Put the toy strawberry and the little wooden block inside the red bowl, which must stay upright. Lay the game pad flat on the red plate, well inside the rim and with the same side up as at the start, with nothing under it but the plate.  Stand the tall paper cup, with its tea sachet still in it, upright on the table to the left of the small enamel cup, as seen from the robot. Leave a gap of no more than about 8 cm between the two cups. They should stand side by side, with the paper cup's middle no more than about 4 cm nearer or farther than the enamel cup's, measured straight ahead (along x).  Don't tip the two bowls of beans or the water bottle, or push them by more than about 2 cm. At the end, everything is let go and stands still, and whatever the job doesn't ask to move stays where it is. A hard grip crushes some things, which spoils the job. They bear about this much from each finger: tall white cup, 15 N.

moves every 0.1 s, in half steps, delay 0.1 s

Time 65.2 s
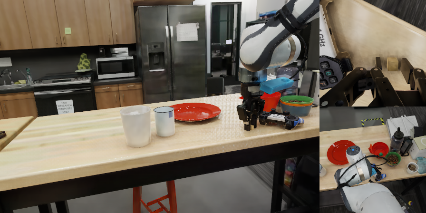C515 R578577436500600499418500443035e626461339

hold
hold
hold
hold
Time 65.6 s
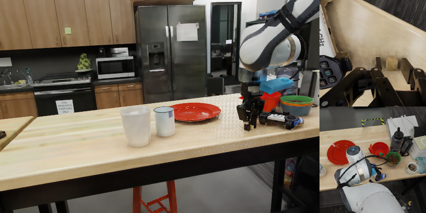C515 R578577436500600499418500443035e626461339

hold
R502498499503500501465
R502498499503500501465
R502500499501500502467
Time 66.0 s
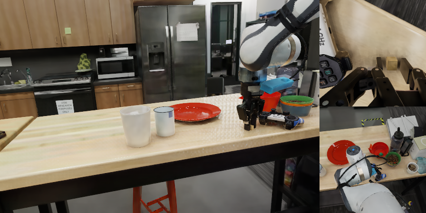C515 R578576436500600500418500442029e626461338

R504500498500500500477
R502502499500502500486
R502502499500502500487
R500502500500500500487
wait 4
R503486503
R506472508
R512448516
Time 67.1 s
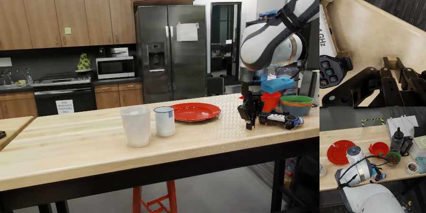C515 R578576436499600500418499443014e627461338

R518424525
R522412527
R522408529
R516434521
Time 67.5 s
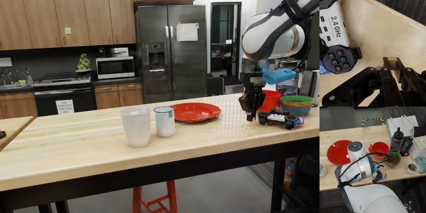C515 R579568439498600502418499443014e628461336

R512460512
R508482507496500495490
R506492504495500494490
R506492504496500495490
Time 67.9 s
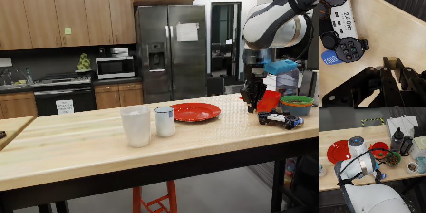C515 R580562440497600502418499443014e629461334

R506492504496500495490
R505492506
R503496507
R503500507
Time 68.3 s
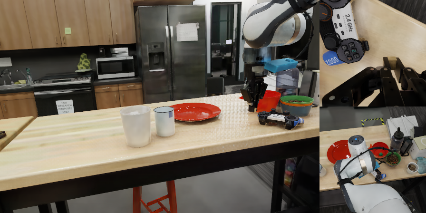C515 R581561440498600500418499443014e629461334

R503504505
R502504504
hold
hold
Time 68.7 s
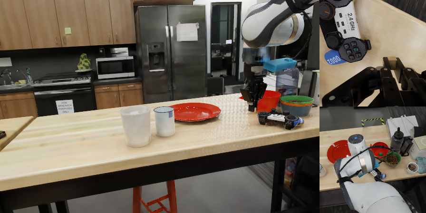C515 R581561441499600500418499443014e629461335

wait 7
R511488515
R522478534503502501490
R535468557503504503490
R544466570
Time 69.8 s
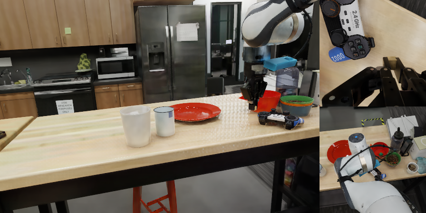C515 R583559443499600501418500443014e628461336

R545468578502504504490
R544474585500504504490
R541480589500506504490
R538484592500506504490
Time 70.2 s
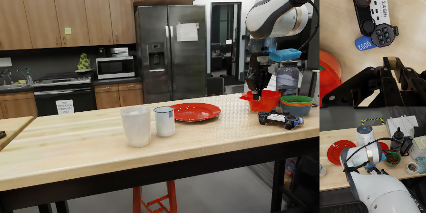C515 R591553454498600504417500445014e628461339

R521492570498504505490
R519496570498504505490
R521496574499504507490
R527494587499506507490
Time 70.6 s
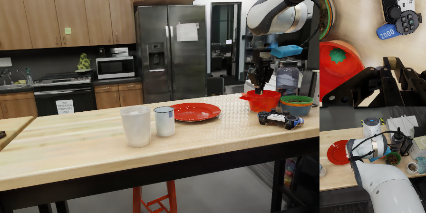C515 R597551464497600506415501447014e626462345

R521498570499504507490
R521504574499504507490
R522508580499506507490
R527510591499506507490
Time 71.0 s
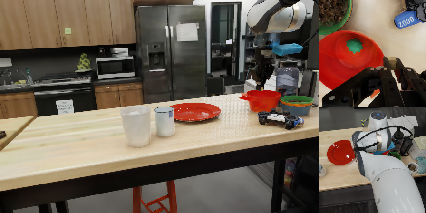C515 R602549474495600508414500448014e624463352

R519510575499504507490
R519524575499504507490
R518536577501506506490
R517542576501506506490
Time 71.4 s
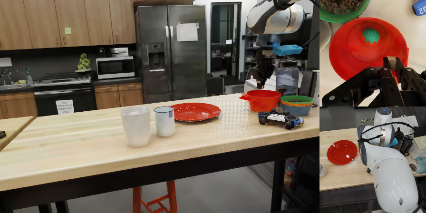C515 R606550484493599508413498450014e622465360

R515558570503506507490
R511568561505506506490
R506570550505504506490
R500554538504504505490
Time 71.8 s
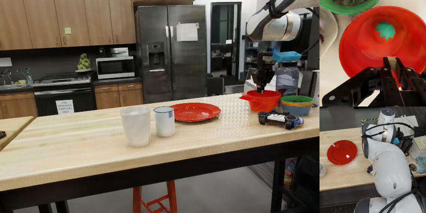C515 R610558491491599508412496452014e620468368

R496546529504502505490
R494538520504502505490
R492534517504502505490
R495532513504504505490
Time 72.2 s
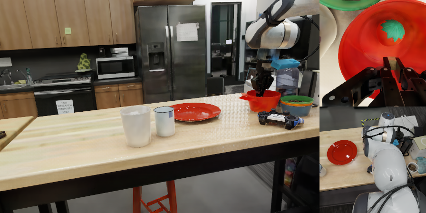C515 R610564493490599508412495453014e619470371

R494532511505504502490
R495526509505502502490
R494528507503502503490
R494528505504502505490
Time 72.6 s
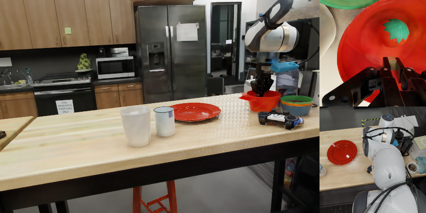C515 R610567494491599509412496453014e618470373

R493530503504502505490
R493526503504502505490
R493520503503502503514
R494516505503504503510
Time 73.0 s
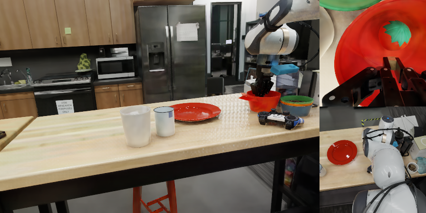C515 R610569494490599508412495453014e618471373

R492512506506504504510
R492512506506504504500
R494512505504502505500
R494510501
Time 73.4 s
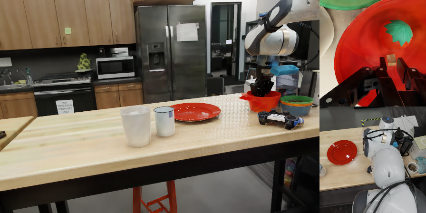C515 R610570495490599510412495453023e618471373

R494506501
R496504502
hold
hold
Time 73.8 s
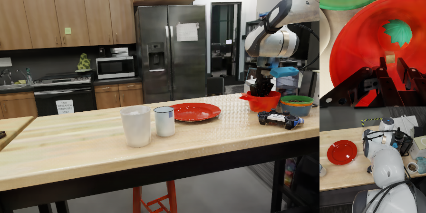C515 R609571495488599511412495454023e618471373

hold
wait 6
R500478500
R502456499499498498500
R502426490498494496500
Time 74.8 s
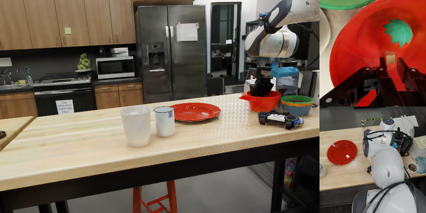C515 R609571495488599511412495453023e618471373

R504402476496492495500
R506392446494488492500
R508394421494486492500
R507418400493484490540
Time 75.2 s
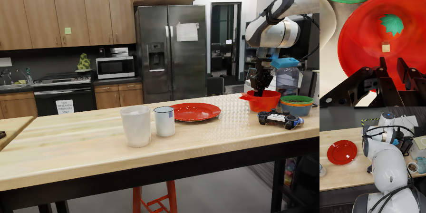C515 R609560493489599511414496450023e619469369

R506444385493486490540
R506466380491486491540
R504486375492486493540
R501498374494486492534
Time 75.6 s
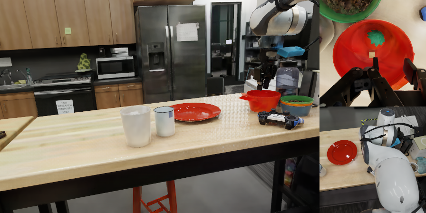C515 R609552482492599508418497443047e623464359

R500504377494486492525
R498510377494484492517
R498516377496484491508
R499516388496484491500
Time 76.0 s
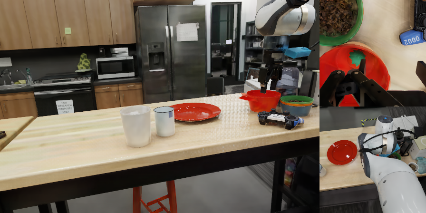C515 R607553467493600504422497438077e627462348

R500520396498486490500
R500518410498486492500
R501518422501488493500
R504512443501492493500
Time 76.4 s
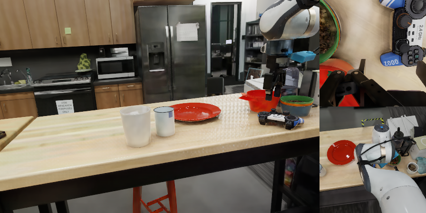C515 R606557454496600500426497433077e630461340

R505508454504492494500
R506506462504494494500
R506506466504494494500
R506504471504494494500
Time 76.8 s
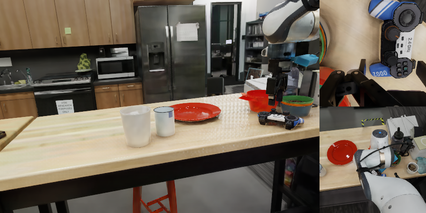C515 R605560448497600499428497430077e631461335

R505502473504494494500
R506502475504496494500
R506502475504496494500
R507500477504496494500
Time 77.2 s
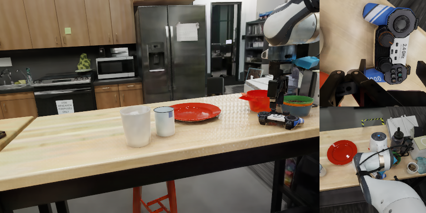C515 R605562444497600498430497429077e632461334

R508498483504496494500
R508494488505498496500
R509492491505498496500
R510492493505498496500
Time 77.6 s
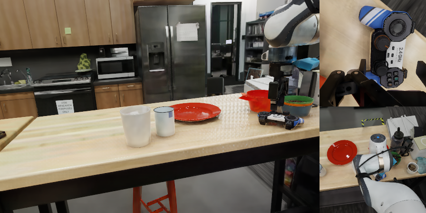C515 R604563443498600497431497428077e633461333

R511492495505498496500
R511492495505500496500
R509492496
R506494495
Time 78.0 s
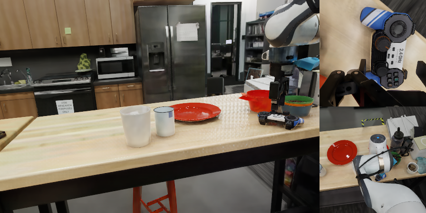C515 R605562442498600498431498427077e633461332

R504496498
R504500498
hold
hold
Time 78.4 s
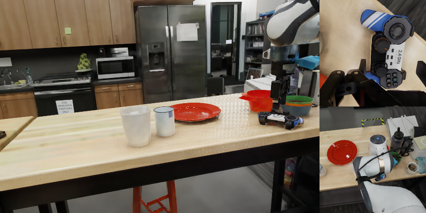C515 R606561442499600500432499427077e634461330

hold
hold
hold
hold
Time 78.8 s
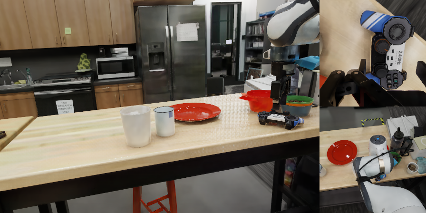C515 R606561442499600500431499428077e633461330

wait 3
R499516503
R499532503
R498546501
R500556500
R500558500
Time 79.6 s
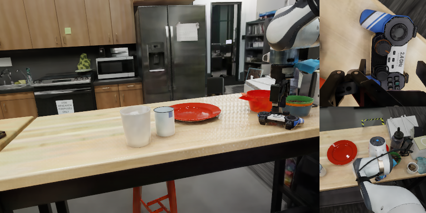C515 R605565442500600500431500428077e633461331

R502558499
R502548499
R502538499
R502522499
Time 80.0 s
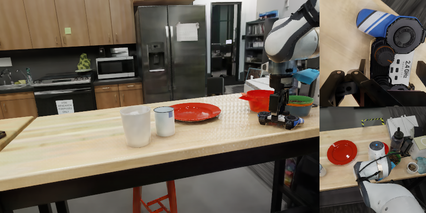C515 R605573442500600500431500428077e631461334

R503510501
R503504501
hold
R502502499501502502460
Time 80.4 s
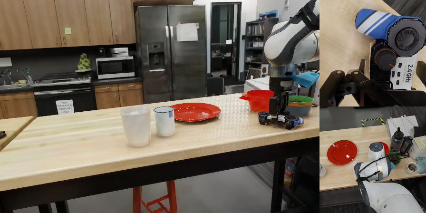C515 R605575442500600500431500428077e631461335

R502502499501502502460
R500502500499502503460
R499500498498500501460
R497500499498500501460
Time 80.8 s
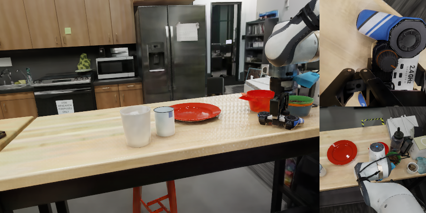C515 R606575442500600500430500428059e631461335

R497500497498500501460
R497500497498500501460
hold
hold
hold
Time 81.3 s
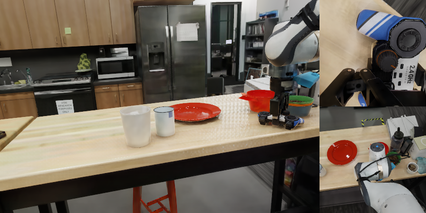C515 R606575442500600500430500428059e631461336

hold
R494488501
R490476502
R484456508
R480436514
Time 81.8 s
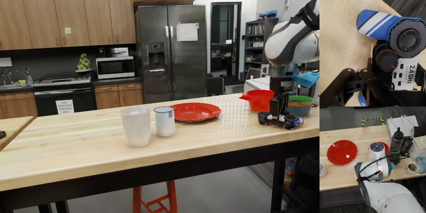C515 R605575442500600499430499428059e631461336

R480424518
R480418518
R486436513
R490454507
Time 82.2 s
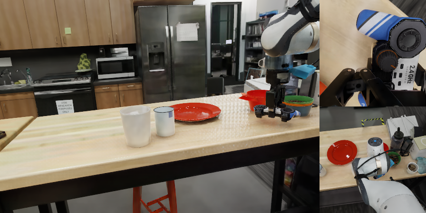C515 R602568444499600499431499428059e631461335

R496472502
R498480501
R500480500
R498480501
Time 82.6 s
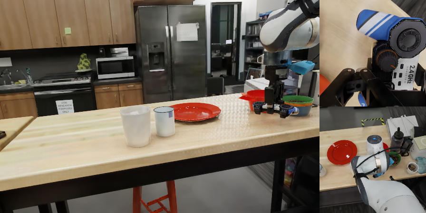C515 R602565444499600499431499428059e631461335

R500482500
R500486500
R504492500
R504498500
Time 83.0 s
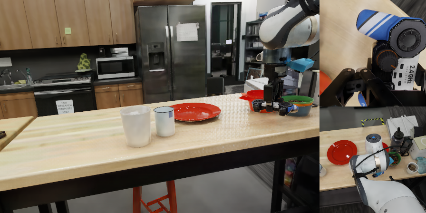C515 R601563444499600499430499428059e631461334

R504502500
R504502500
hold
hold
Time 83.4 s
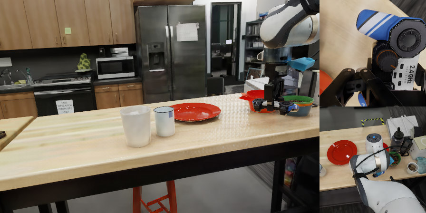C515 R601563444500600499430499428059e631461334

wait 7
R479504512
R458502524
R434502539
R415502555
R405502562
R401504568
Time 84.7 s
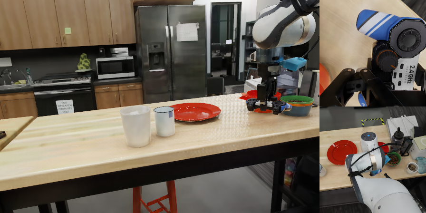C515 R594562447500600500431500427059e629461338

R400504570
R400504570
R422504556
R422504556
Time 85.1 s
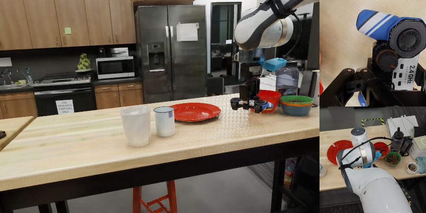C515 R582563455500600500432500427059e623462347

R420502555
R410500557
R425502548
R422504550
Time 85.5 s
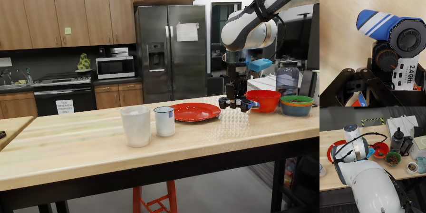C515 R572563461500600501432501427059e618464354

R418506551
R410504557
R425504548
R422506550
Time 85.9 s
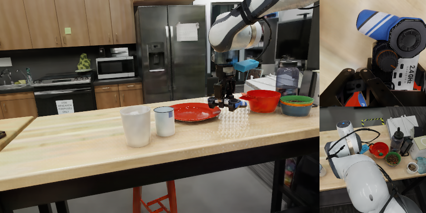C515 R562563467500600500432500427059e612466361

R416508552
R407506556
R423506547
R420510550
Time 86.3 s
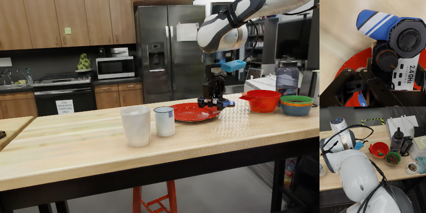C515 R552563472500600500432500427059e607470368

R416512552
R410512557
R407518556
R412524552
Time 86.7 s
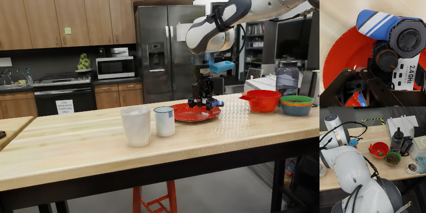C515 R542564478500600500431500427059e601476375

R423526547
R440522537
R454524528
R464524521
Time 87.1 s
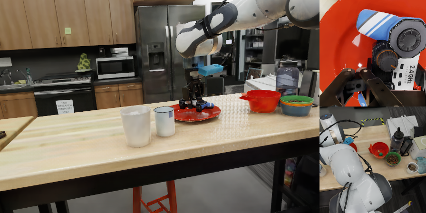C515 R534567483500600500431500427059e596482381

R470524516
R472524511
R476520509
R480520505
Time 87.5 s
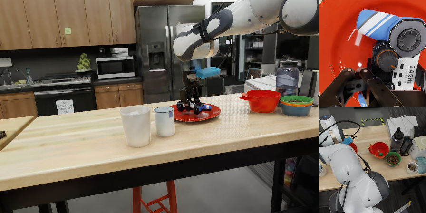C515 R532570485501600499431500427059e594485384

R484520503
R487520501
R487518501
R486516502
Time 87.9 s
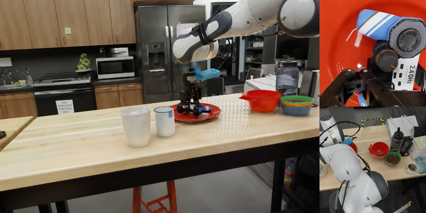C515 R532572485501600499431500427059e593486384

R486512502
R486510502502502504518
R486510502502502504518
R486510502502502504518
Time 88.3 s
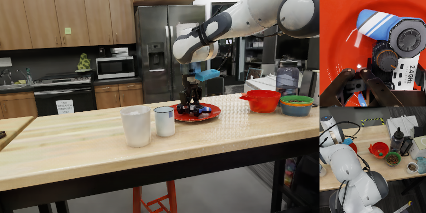C515 R532573485501600498431500427061e593486384

R488510503503502503513
R492510502
R496510500
R500508500
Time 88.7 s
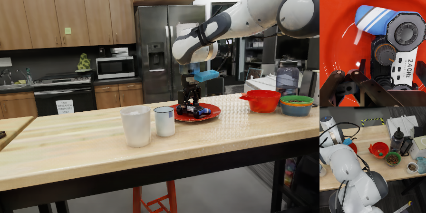C515 R530573485499600499431499428077e593486384

R503504501
hold
hold
hold
